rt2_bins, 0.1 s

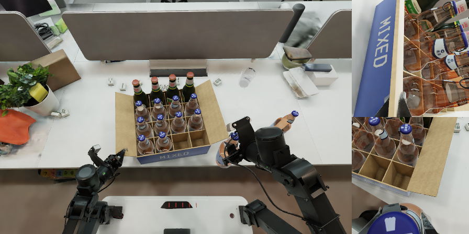R 224 -189 303, 60 34 -72, 48 -87 -1, 41. L 234 226 154, 84 -40 -37, 9 -56 82, 4. Camera -8 2 896, 48 0 -87, 0 -100 0

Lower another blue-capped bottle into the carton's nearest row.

0 130 139 129 128 127 134 255 128 128 128 128 128 128 255
